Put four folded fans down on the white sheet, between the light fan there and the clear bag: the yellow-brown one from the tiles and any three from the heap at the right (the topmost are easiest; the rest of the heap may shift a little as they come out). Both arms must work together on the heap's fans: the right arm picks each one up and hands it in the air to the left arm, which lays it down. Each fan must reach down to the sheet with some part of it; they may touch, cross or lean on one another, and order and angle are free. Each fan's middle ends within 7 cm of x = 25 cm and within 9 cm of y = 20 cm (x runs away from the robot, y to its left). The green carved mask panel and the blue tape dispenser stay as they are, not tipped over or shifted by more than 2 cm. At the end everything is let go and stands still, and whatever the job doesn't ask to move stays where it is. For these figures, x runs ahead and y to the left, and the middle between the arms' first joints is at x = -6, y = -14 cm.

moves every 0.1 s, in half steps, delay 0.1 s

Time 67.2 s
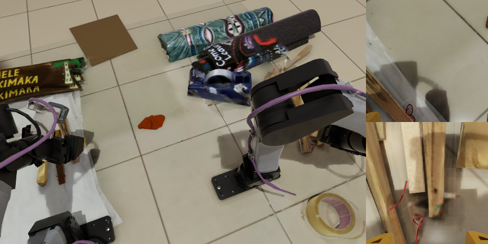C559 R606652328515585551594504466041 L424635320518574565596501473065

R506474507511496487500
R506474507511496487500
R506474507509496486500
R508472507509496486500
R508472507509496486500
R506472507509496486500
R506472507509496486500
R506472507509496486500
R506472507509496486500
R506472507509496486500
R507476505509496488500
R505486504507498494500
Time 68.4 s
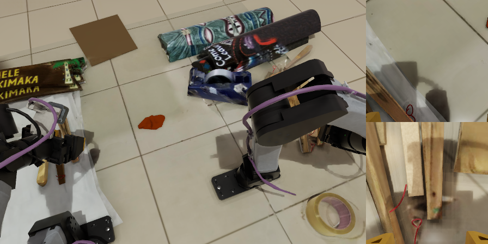C559 R607650328517583553594502466041 L424635320518574565596501473065

R503494503
R503496503
R504498501
R504498501
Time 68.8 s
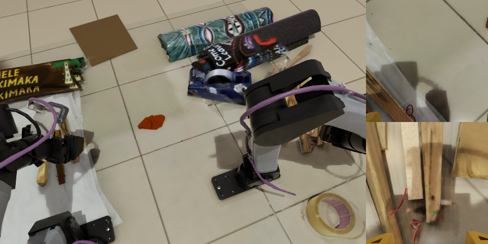C559 R607649329518582554594501467041 L424635320518574565596501473065

R504498501
hold
R509526505
R513554511503502499500
R515566512
R517568513
R522554515501504498500
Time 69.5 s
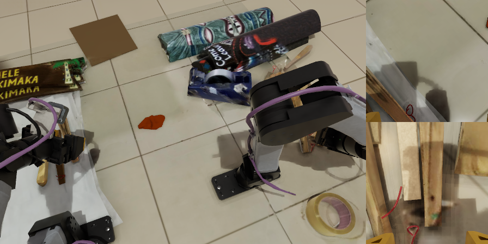C559 R607656329519582555594501467041 L424635320518574565596501473065

R519548518
R515542516
R513532511
R512528509
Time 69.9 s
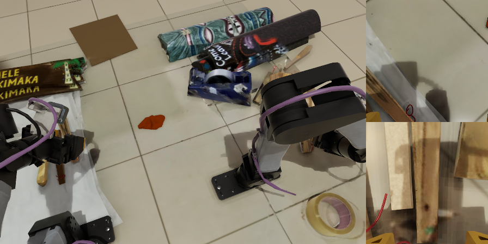C559 R609663331520581555594500467041 L424635320518574565596501473065

R508526507
R503530508498504506500
R499532508498504506500
R499532508498504506500
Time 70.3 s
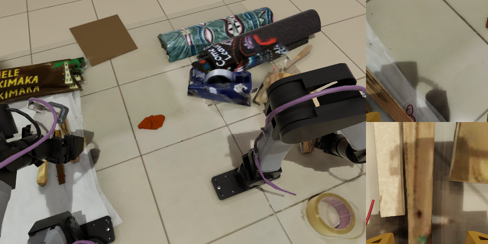C559 R611665331521580556594499466041 L424635320518574565596501473065

R500530506498504506500
R502526505496504505500
R500520504496504505500
R499516504496504505500
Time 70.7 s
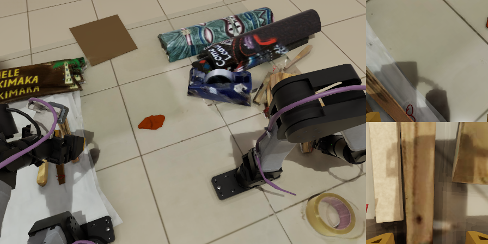C559 R611668332521580556594499466041 L424635320518574565596501473065

R497516501495504507500
R496516500495504507500
R496516500495502507500
R496516500495502507500
R496516500495502507500
R496516500495502507500
R496516500495502507500
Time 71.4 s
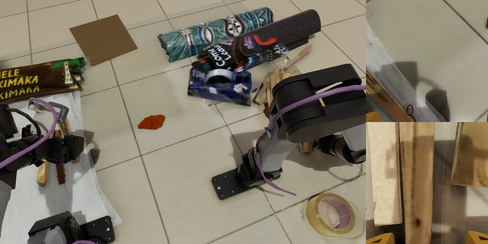C559 R611668333521580556594499466041 L424635320518574565596501473065

R498512499496504505500
R501508496
R501504496
R501504496
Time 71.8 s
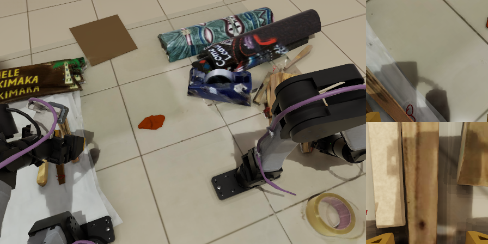C559 R611669333520581556594501465041 L424635320518574565596501473065

R500504496
R499504497
R499504497
R499504497
R499504497
R499504497
R499504497
hold
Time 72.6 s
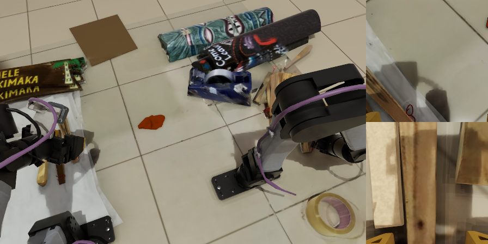C559 R611670333520581555594501465041 L424635320518574565596501473065

hold
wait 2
R497502501
R495506502
R494508504
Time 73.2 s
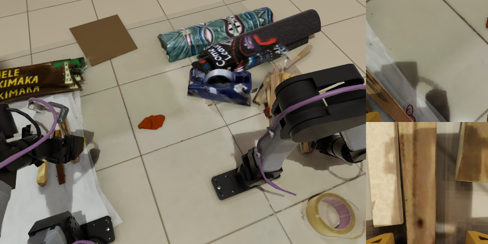C559 R610670333520581554593500464041 L424635320518574565596501473065

R496506505
R499506502
R500506500
R500506500
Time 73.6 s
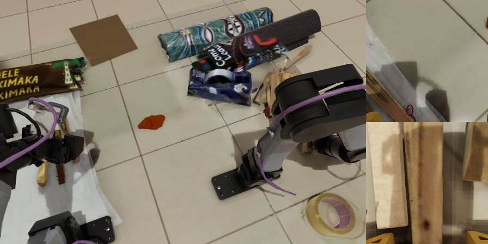C559 R610671333521581554593500464041 L424635320518574565596501473065

hold
hold
hold
hold
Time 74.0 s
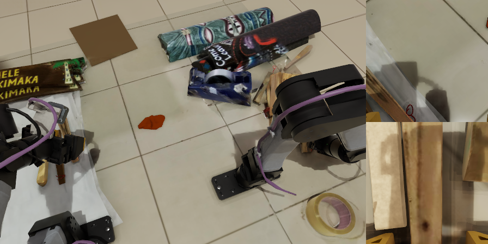C559 R610671333521581554593500464041 L424635320518574565596501473065

R498500499499500502460
R498500499499500502460
R497500501499500502482
R498500499499500502482
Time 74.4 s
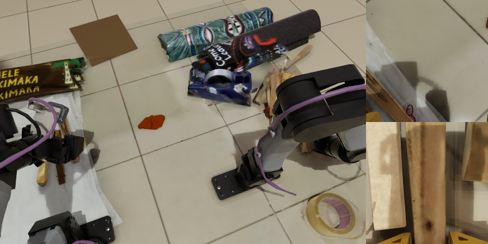C559 R610672333521581554593500464019 L424635320518574565596501473065

R498500499500500500482
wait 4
R498476499 L507496509500508500517
R498452499 L514492518500514500517
R498422499 L519488522502520501508
R502396501 L521488523503522499500
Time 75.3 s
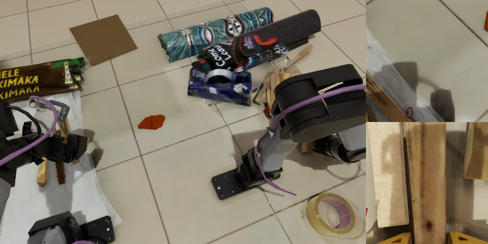C559 R609670333520582554593501464019 L425634321519575564595501470081

R504394501 L518488520503520497500
R490398503501496503490 L521484519505520498500
R477402504501494509490 L523482519505522498500
R472398506499490508490 L526484521505522498500
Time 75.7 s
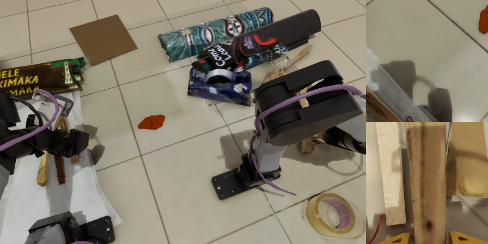C559 R612656333523581554593497464019 L426634324523576561593501463081

R474420507500492504490 L520488514504518495500
R456428520500482504490 L520490514504518495500
R439432531500472504490 L522488515504520495500
R436422538502466501490 L523486517504520495500
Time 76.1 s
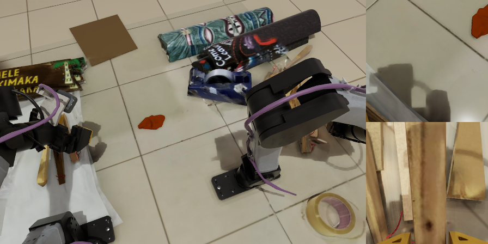C559 R609646335519582554595500468019 L428633327528575560590501457081

R430426544503460497490 L527484519504524495500
R420438549503458499490 L529484520504524495500
R425452545504462501490 L526486516502522494500
R425454545504460500490 L527488514502524494500
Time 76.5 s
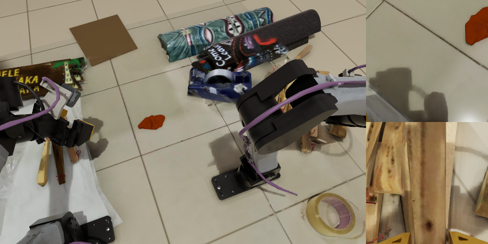C559 R600639342508583556599500485019 L430631330533575558586501450081

R427450547505458498490 L527488514500524494500
R434452544508462497490 L526492510500522496500
R431450542508460497490 L529492509498524495500
R424452542507460498490 L529494507496524494500
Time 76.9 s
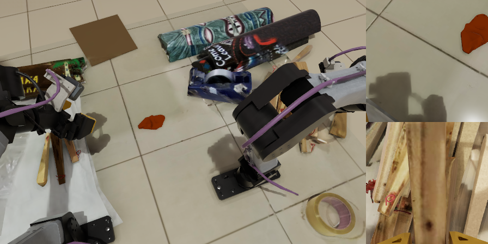C559 R590637349497583555600500504019 L432629334537574557582503442081

R431454536507462498490 L528494504497522492500
R427454534507462498490 L529498502495522492500
R421454532509460499490 L532496501495524492500
R429456529509464499490 L530496501492522493500
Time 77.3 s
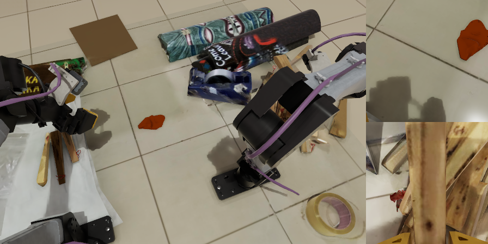C559 R581635355487584553597500523019 L434627338542573554577504436081

R425456523509462499490 L530498501492524493500
R419456523509458499490 L530498499492524493500
R426458519508462501490 L527500495492522493500
R422460515508462501490 L529500496493522491500
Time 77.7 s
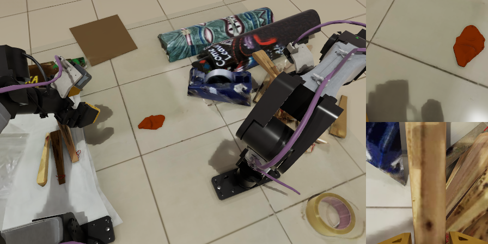C559 R570633360477584550591500542019 L436625341546573551571504429081

R414462512508460501490 L530498499491524490500
R422464509508464501490 L529498498491522490500
R419462504508462501490 L530498499490524492500
R418464503507462503490 L532498495490524492500
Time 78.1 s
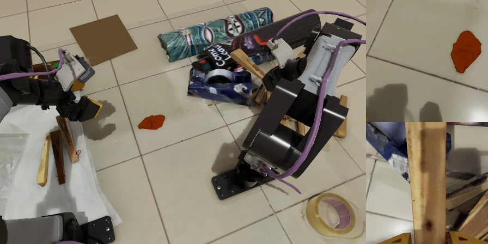C559 R559632363469584544582500558019 L438624344550573547565504424081

R422464503507464503490 L528500494490522492500
R420466497507464503490 L528502494489522489500
R416466496507462503490 L528500494488524491500
R423468494509464504490 L529500492489522489500
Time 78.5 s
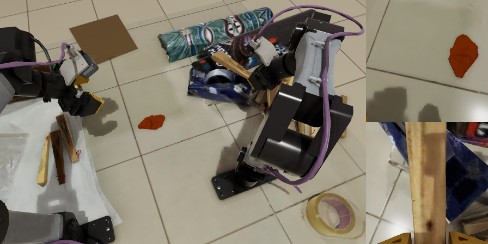C559 R547632364461584538569500572019 L440623347554573542558505419081

R421468494507464505490 L531500492489522489500
R417468492507464505490 L531500490486524491500
R423470494507466505490 L529500492488522491500
R422470496507466505490 L529500492488522491500
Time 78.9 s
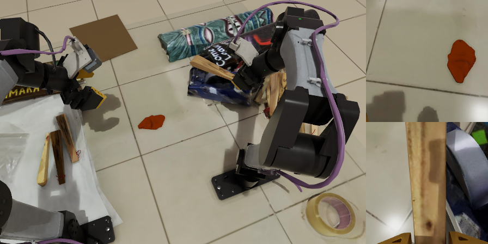C559 R534632363454584529553500585019 L442621351557573538550505414081

R421472500507466505490 L530502490486522491500
R428474503504468506490 L529500492487520489500
R426476504504468506490 L531504492485522488500
R422476507504468506490 L531504490485524490500
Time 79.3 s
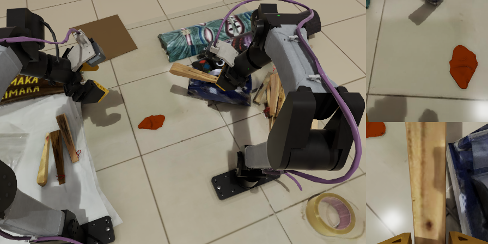C559 R523632362449584519535500594019 L445620354560573534543506410081

R427474507506470507490 L530504490485522490500
R426474510506470507490 L534506489485522490500
R420474513506468507490 L537510488485522490500
R425474512508470507490 L535510487485520490500
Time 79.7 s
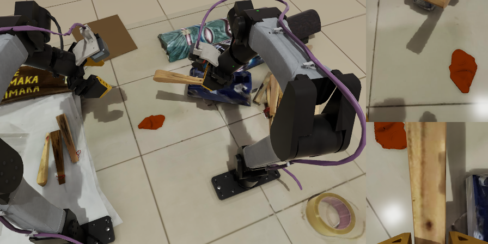C559 R511632361447584508518502598019 L448619357562573528535507406081

R421476511508468507490 L540516490483520489500
R419474510506466507490 L544522491483520489500
R426474510507468509490 L542522490483518489500
R428476509505468508490 L540526485483512489500
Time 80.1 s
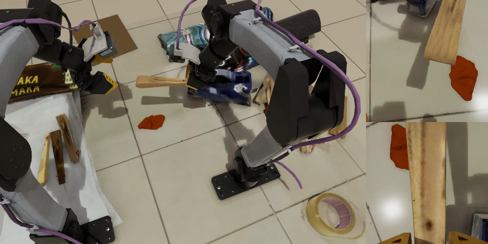C559 R499632362446584498501503600019 L452620360565573522526506404081

R434476505505468508490 L535524481485508490500
R434474505505468508490 L530524482486506491500
R443476498503472510490 L528528483485504490500
R465476497503480510490 L521528484485502490500
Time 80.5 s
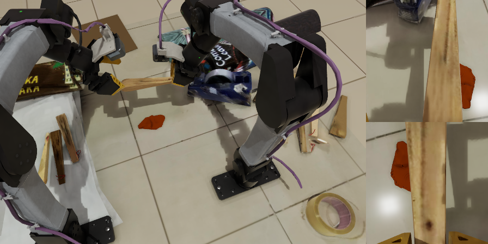C559 R489632363447585492487501599019 L456622360566573519522506403081

R478476496503486510490 L521530484482502491500
R487474495501490509490 L523534485482500491500
R488474493501492509490 L525538486482500491500
R488474493501492509490 L523540485482500491500
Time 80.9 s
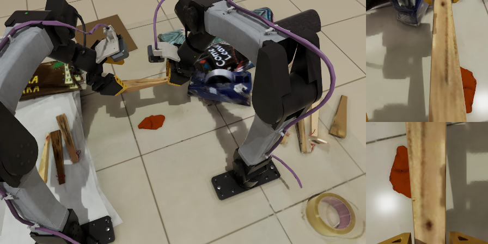C559 R487632364447585491483500598019 L458623361566573519521506402081

R488476493499492508490 L522536487482498491500
R489476494499492508490 L520536486482498491500
R489476494499494508490 L522538487482498491500
R489478494499494508490 L518536486481500493500
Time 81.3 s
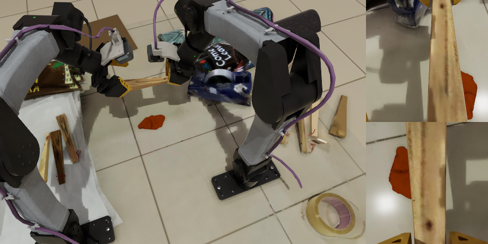C559 R487632364447584491482499598019 L461625361567572518521506402081

R490478492499494508490 L514530486483500494500
R490478492499494508490 L510528485483500494500
R490478492499494508490 L508526484483498494500
R490478492499494508490 L507526481483498494500
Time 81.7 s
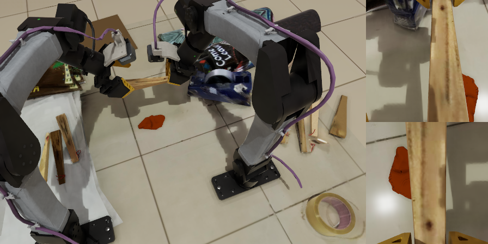C559 R487632364447584491482499598019 L462626361567572518521506402081

R490478492499494508490 L507526481481498493500
R490478492499494508490 L507526481481500493500
R492484493498494506490 L507524481483500494500
R497492492497496503490 L507524481483500494500
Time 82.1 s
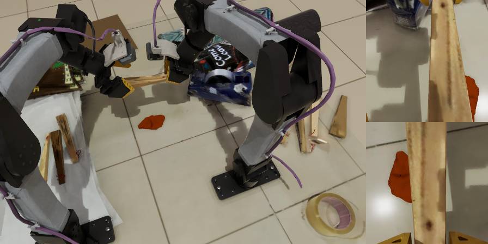C559 R486630364445583491481498598019 L462627362567572519521506402081

R499496491 L507524481483500494500
R501498492 L507524481483500494500
R500498494 L507524481483500494500
R500498494 L507520481483500494500
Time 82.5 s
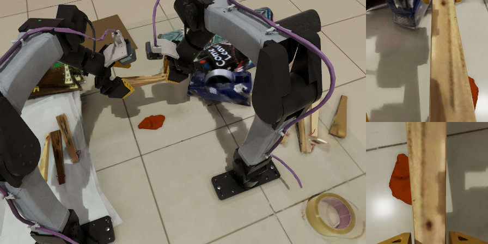C559 R486629364445583490480498598019 L462627361567572518521505402081

R500498494 L506516485487500495500
R500498494 L504506489491500496500
R500498494 L504502491493500497500
R500498494 L504502491494500498500
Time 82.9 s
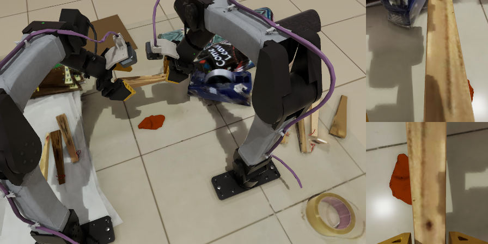C559 R486629363445583490480498598019 L462629361568572516521501402081

R500498496 L504502491
L504502491
L504502491
L504502491
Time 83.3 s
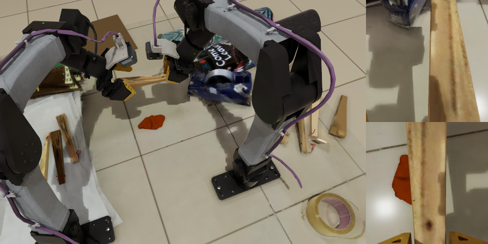C559 R486629363445583489480499598019 L462629361568572515522501402081

L503500493
L500500494
L500500494
L500500494
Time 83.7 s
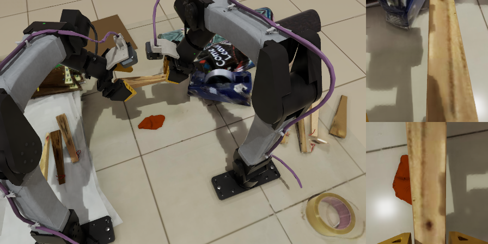C559 R486629363445583489479499598019 L463629360568571515521500402081

L500500496
L498500495
L498500495496500499460
L500500496496500499460
L498500495498500499460
L497502497498500499460
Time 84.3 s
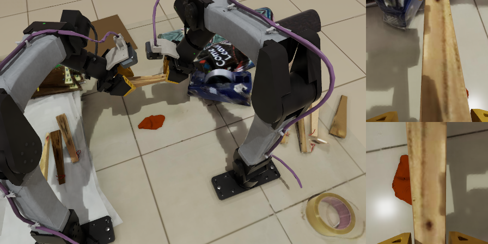C559 R486629363445583489480499598019 L463629359569571513521498402037

L497500503502500501467
L495500507504500501470
L495500507504500501470
L495500507504500501470
L495500507
L495500507
L495500507
L496500505
L496500505
L498500506
L498500506
L498500506
L496500505
L498500506
L498500506
L498500506
L498500506
L498500506
L498500506
L498500506
L498500506
L498500506
L498500506
L499500504
L499500504
L499500504
L499500504
L499500504
L499500504
R501500498500500500534 L499500504
R501500498500500500534 L499500504
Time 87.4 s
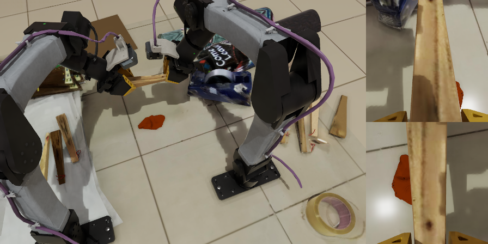C559 R485629363445582489479499598023 L463630358569571512521496402030

R500500500500500500526
R503500503
R504500506 L500500496
R504502506 L500500494
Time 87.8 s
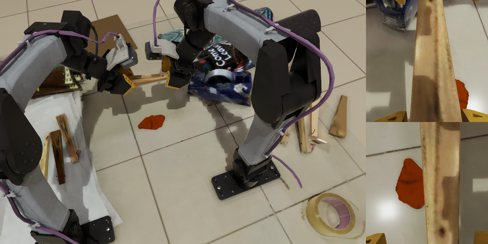C559 R485629362443581487478500598052 L463630360569571514521499402030

R534498513504506495500 L476498489
R564494518504508495500 L453498484497496501490
R588490521504508495500 L431498478496494500490
R574490519504508495500 L443498476494494500490
